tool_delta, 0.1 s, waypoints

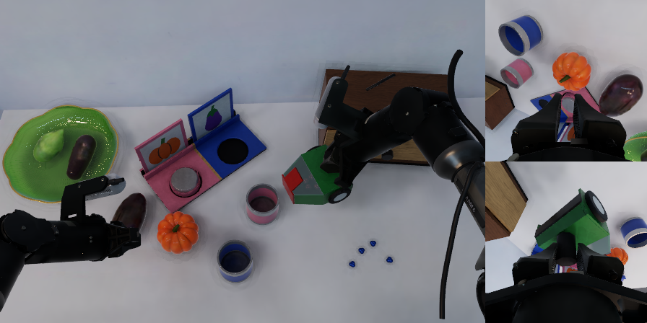R 138 669 383, -39 90 19, -38 3 -93, 24. L -202 699 249, 45 84 30, -89 46 3, 13. Camera 855, -2 87 49, 100 2 0

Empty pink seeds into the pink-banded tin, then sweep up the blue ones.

R434504529506514448485 L486456542527521448487
